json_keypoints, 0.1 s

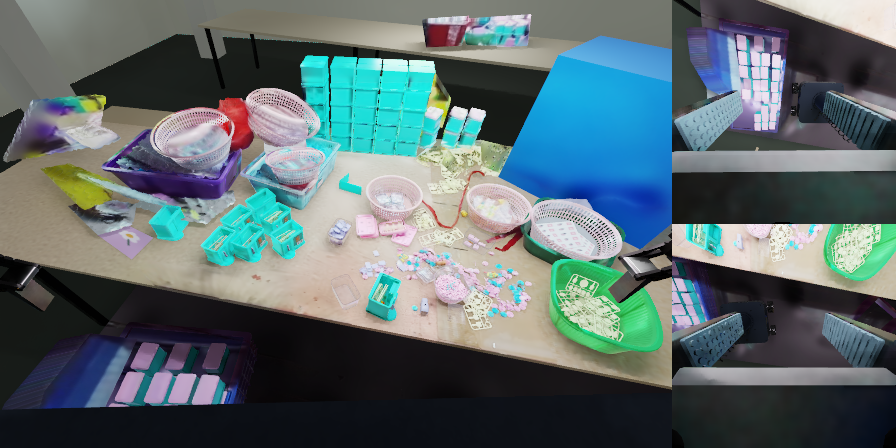R 314 -466 459, -3 2 -100, -6 -100 -1, 84. L 322 455 461, 1 -2 -100, 1 -100 2, 84. Base. Camera 108 -3 845, 69 -2 -73, -2 -100 0
{"right": {"points": [317.3, -468.2, 579.0, 317.6, -414.3, 459.8, 310.9, -518.4, 458.4]}, "left": {"points": [320.8, 456.6, 580.6, 322.2, 402.4, 461.5, 321.2, 506.7, 459.7]}, "base": [0.0, 0.0, 0.000]}

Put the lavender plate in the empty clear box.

{"right": {"points": [317.5, -468.4, 579.0, 317.9, -414.5, 459.7, 311.2, -518.7, 458.3]}, "left": {"points": [321.0, 456.7, 580.6, 322.2, 402.4, 461.5, 321.1, 506.7, 459.7]}, "base": [10.3, -0.5, 0.007]}
